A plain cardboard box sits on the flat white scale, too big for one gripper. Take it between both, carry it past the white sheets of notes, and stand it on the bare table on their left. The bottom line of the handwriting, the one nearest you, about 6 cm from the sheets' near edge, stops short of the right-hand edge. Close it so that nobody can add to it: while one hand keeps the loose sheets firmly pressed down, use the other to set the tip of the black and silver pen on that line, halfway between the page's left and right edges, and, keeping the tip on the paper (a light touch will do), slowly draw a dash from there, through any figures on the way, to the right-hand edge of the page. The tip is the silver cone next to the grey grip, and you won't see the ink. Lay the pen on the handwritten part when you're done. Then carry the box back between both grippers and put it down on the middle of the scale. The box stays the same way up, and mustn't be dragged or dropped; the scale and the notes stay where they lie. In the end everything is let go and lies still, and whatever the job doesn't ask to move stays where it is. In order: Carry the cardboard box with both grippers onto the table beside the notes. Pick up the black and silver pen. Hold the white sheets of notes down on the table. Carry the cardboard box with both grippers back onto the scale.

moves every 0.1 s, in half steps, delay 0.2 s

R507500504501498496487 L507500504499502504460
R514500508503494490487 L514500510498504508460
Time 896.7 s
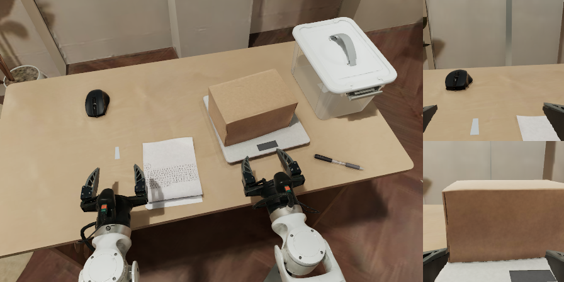C556 R531672357477509597597499523085e561650218 L441672344487512599599500513085e461650204

R533498515505488481493 L529502523497508518460
R546496521507484473500 L540502530495512526460
R556496524509484467500 L551502535494514528460
R556496524509482467500 L551500539494514529476
R557496526507482467500 L555502540494514529500
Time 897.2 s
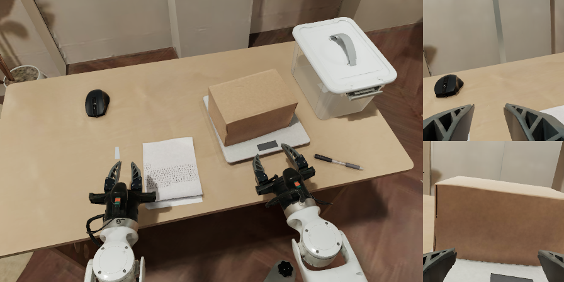C556 R538671360469509595593483532074e570649222 L447672349492513599599515506014e459651207

R559496529508482465500 L553500540493514531500
R557496528509482467500 L555502540493516531500
R559498529509482467500 L555500540493516531500
R559498527509482467500 L555500540493516531500
R558496524507482467500 L555500540494516529500
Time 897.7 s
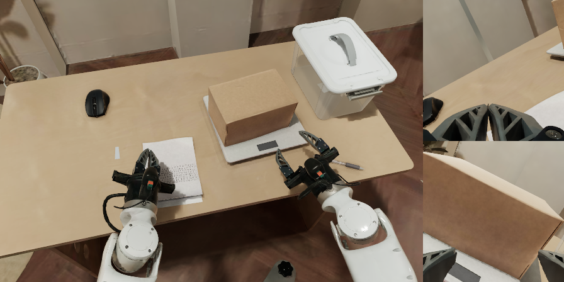C556 R551671366455513589577455545074e585645231 L460673358500518598590543492000e455652216

R555496526507482467500 L553500540493516531500
R555494527510482465500 L556502538495516532500
R545500531509482467500 L555500540495514532500
R534504536507482467500 L556504538493514531500
R520504541507482467500 L555498540493516531500
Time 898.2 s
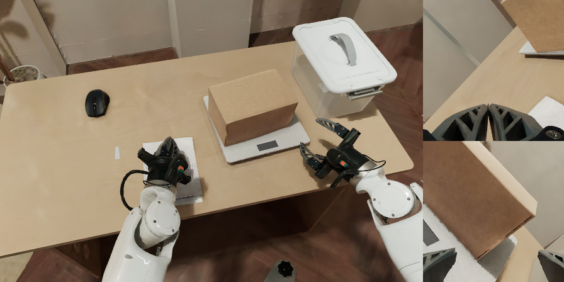C556 R564669372446521581550431552074e597639243 L474674368506525597572566478000e452652228

R509502542507480467500 L555500540493516531500
R495504542507480469500 L553498540493516531500
R488504544508482469500 L555500540493516531500
R479508552508482469500 L553496542496514530500
R477510554507484473500 L548498538494512528500
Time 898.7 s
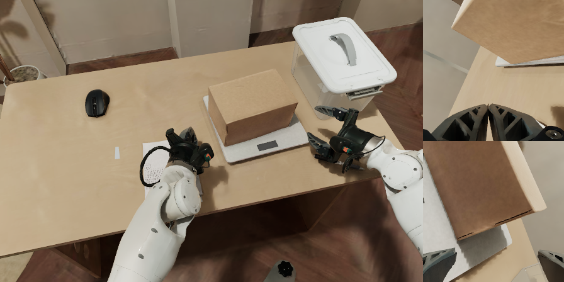C556 R567671382440533573518417552074e599633258 L487675377510534593547581465000e451649243

R481506540505490483500 L534498526497510520500
R487508534501492488500 L526496520498508514500
R488510530501494490500 L520502516497506512500
R488506530502496492500 L519498515497506510500
R490508522502494492500 L515500514497504510500
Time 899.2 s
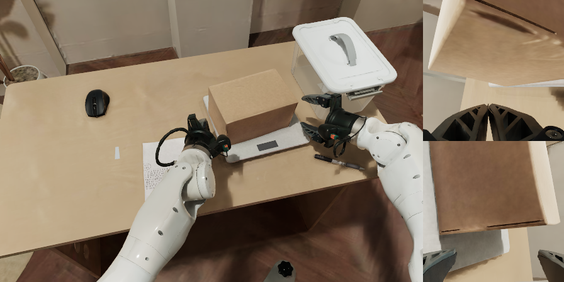C556 R563673393440542568495413549074e594629272 L495675384511540591527587459000e453645254

R491506518502496494500 L511500511500502508500
R494504515501498496500 L512498508500502506500
R494504507 L507500504
R495504509501498498500 L507500506499502504500
R495506511 L509500507498504506500
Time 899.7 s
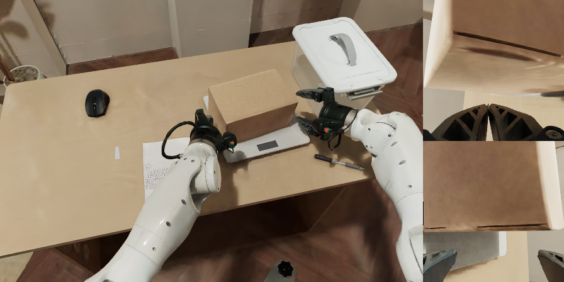C556 R561674398440544567489413547074e590626279 L498675387511541590520588457000e455643259

R492504512501498496500 L512498510498504506500
R495504511 L511498507
R495502505e501488511 L507498504
Re505492504
R502504499
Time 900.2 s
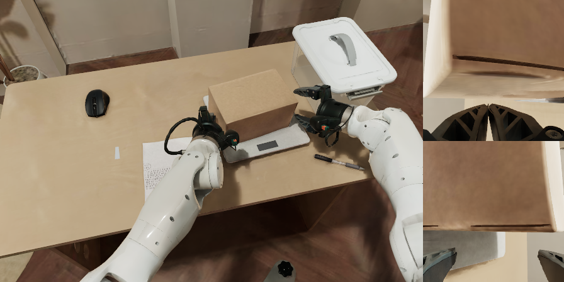C556 R560675400440544566487412546074e588625282 L500675389511543590517588456000e455641261

hold
hold
hold
hold
hold
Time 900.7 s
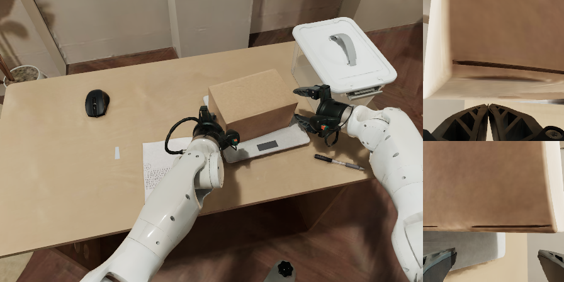C556 R560675400440545566486413547074e588624283 L500675389511543590516588456000e456641261

R489500501500496500500 L509500498499496502500
R479498502500492500500 L517500498499492502500
R477498502 L520500501
R484500498 L513500504
R487500496 L509500505
R487500496 L513498504
R487500496 L514498502
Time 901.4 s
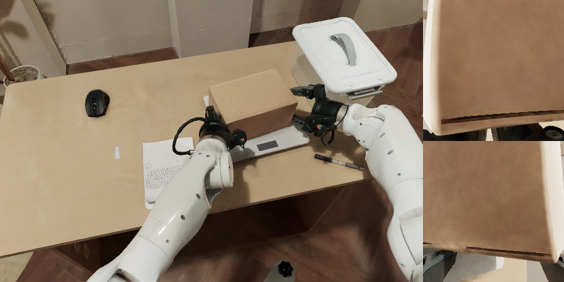C556 R556675400438545564484413546074e587623284 L503675389508543590517588456000e459640262

R485500496 L516496500
R487492496 L515488500
R487484494e514494495 L513480499
R485466496e521492491 L513462499
R483452495 L508444500
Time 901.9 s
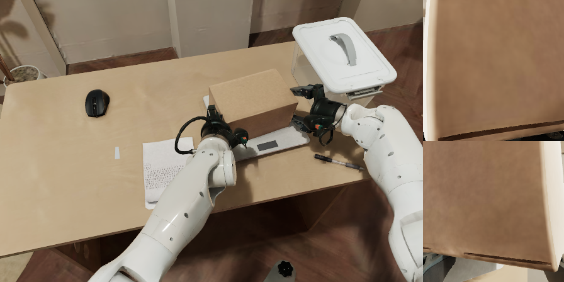C556 R556675400439545565485413547074e588624282 L504675389506544590517588456000e460640263

R474442495 L500434500
R469444492 L495432496505504497500
R473464493 L501454498
R483484495 L508474502
R487496496 L510486501
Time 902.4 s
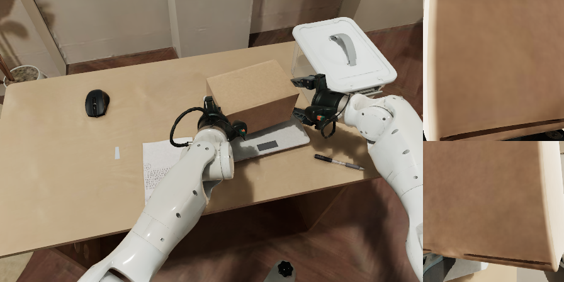C556 R554664399439546565484413547073e593623279 L502666388507545589517588455000e456640263

R487494496 L512486501
R487494496 L512486501
R487494496 L510486501
R486494498 L512486501
R486494498 L512486501
R486496498 L512486501
R486496498 L512486501
R486494498 L512486501
R486494498 L510488501
R486496498 L510488501
R477496494 L499488498
R466496489 L489490493
R442498478 L465494482
R426500469 L449494474
R442496476 L465494482
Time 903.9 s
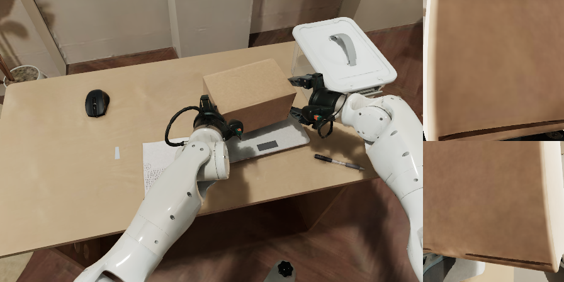C556 R550664398439546565485413547073e594624278 L499664387507544590517588456000e453640262

R442496476 L467494483
R433498471499500502500 L456492478
R416498465 L440494475502504501500
R417498463 L441494473
R417498463502498501500 L439494473501504498500
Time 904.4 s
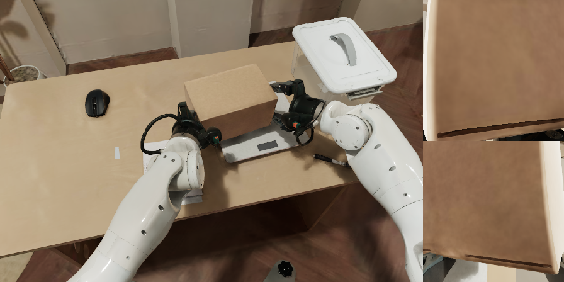C556 R537664392440546566485413547073e594628273 L486664382508544590517588456000e443643255

R419498461 L441494473
R416498460 L438492475502504499500
R417498461499498502500 L441492473
R417498461 L438492475
R417498461499498502500 L440492475502504499500
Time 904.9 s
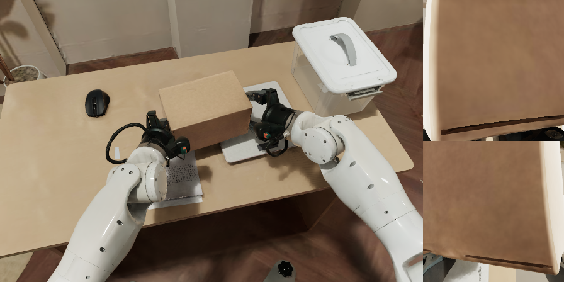C556 R520664385441546567486413547073e591633270 L469665375510544589516588455000e430643245

R417498461 L438492475
R416498458499498502500 L438492475502504501500
R418498459 L439492473
R416498458499498502500 L439492473
R418498459 L439492473502504499500
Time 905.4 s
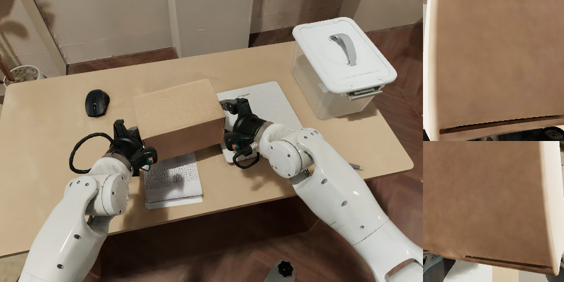C556 R503664378443546568487413547073e585637269 L452665369512544589515588455000e420640235

R418498459499498502500 L438492475
R418498459 L438492475502504501500
R418498459499498502500 L440492475
R418498459 L440492475502504499500
R416498458501498502500 L438492475
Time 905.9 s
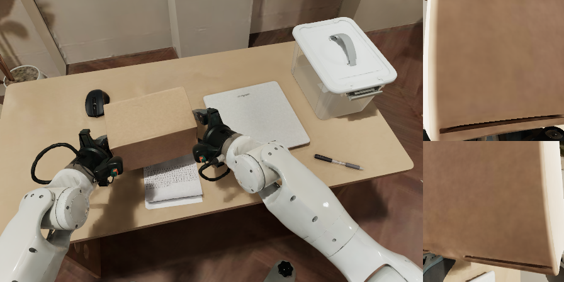C556 R487664370444546569488413548073e576641268 L434665362514544589514588454000e411635226

R417498456 L438494475500504500500
R417498456499498502500 L438494475
R418498459 L441494473502504499500
R418498459 L441494473
R418502459499498502500 L440498475502504501500
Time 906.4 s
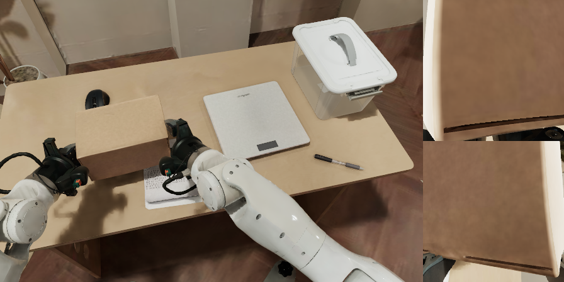C556 R470664363446545571489413547073e566644268 L417664355516544588513588454000e405629219

R418504459 L440500475
R422504458 L442500476500504500500
R426512461 L448510477
R425522463499498502500 L446518477
R437522466 L458518480502504499500
